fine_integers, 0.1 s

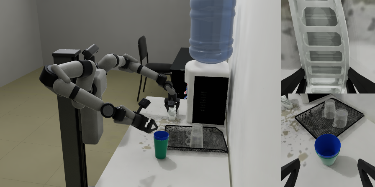R 382 -259 216, 58 64 -50, 74 -67 0, 88. L 491 366 20, 3 0 -100, -100 9 -3, 53. Base. Camera 485 -1619 873, -10 93 -34, 99 11 0
38199,-25891,21568,-22118,-9758,-12725,8765,49071,36608,2047,-21071,22989,-370,5257,0,0,0

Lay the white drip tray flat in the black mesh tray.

38201,-25900,21566,-22133,-9756,-12724,8768,48006,35245,4217,-21142,22969,-303,4594,0,0,5
